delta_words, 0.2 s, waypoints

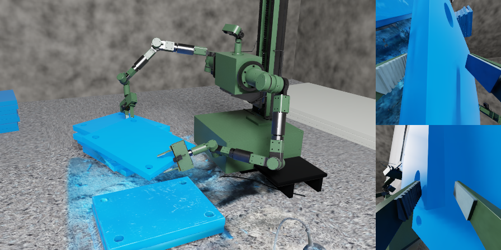R -381 699 2058, 17 66 -73, -62 65 45, 53. L -134 798 1590, -93 36 -8, -36 -90 23, 86. Camera 965, 0 34 94, 100 0 0

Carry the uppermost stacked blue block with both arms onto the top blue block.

R left 1 down 6 away 2 tipaway 1 ccw 1 tipleft 1 close 6 L left 8 near 11 tipaway 0
